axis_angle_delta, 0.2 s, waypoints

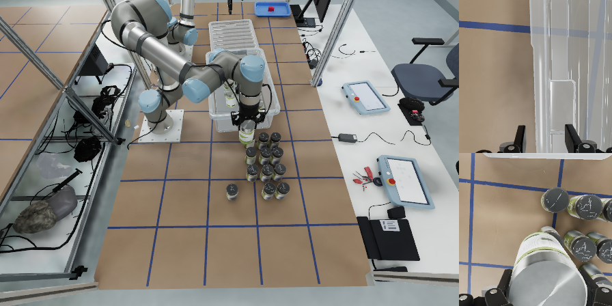R 497 -603 294, 0 -1 -100, 99 10 0, 66. L 432 801 97, 0 -1 -100, 9 -100 1, 44. Camera 427 -1133 997, -1 50 -87, 100 -1 -2

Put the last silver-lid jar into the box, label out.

right position: -2.2 11.9 0.0; rotation: 0.01 0.00 -1.00 22.0; gripper: 2.6
left position: 0.0 0.0 0.0; gripper: 4.4
